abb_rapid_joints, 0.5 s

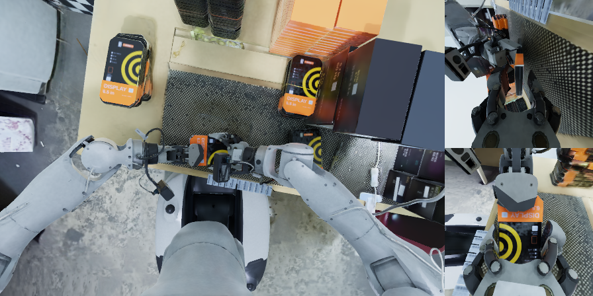R joints -72 -48 38 -98 -75 -38 2, 275 2 55, 7 89 -45, 100 -5 7, 92. L joints 65 -44 -31 -92 157 10 42, 268 39 67, -2 -92 -40, 1 40 -92, 37. Camera 358 -30 717, -11 0 -99, 2 -100 0
T_ROB_R: MoveAbsJ [-71.8,-47.6,37.7,-97.9,-75.4,-37.7,1.8], vmax, fine, tool0;
T_ROB_R: g_MoveTo 92.3;
T_ROB_L: MoveAbsJ [65.4,-44.3,-31.4,-92.1,157.1,10.4,42.3], vmax, fine, tool0;
T_ROB_L: g_MoveTo 36.5;

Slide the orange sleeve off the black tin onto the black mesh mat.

T_ROB_R: g_MoveTo 75.3;
T_ROB_L: MoveAbsJ [62.9,-45.5,-27.9,-91.0,157.2,10.5,40.0], vmax, fine, tool0;
T_ROB_L: g_MoveTo 23.5;
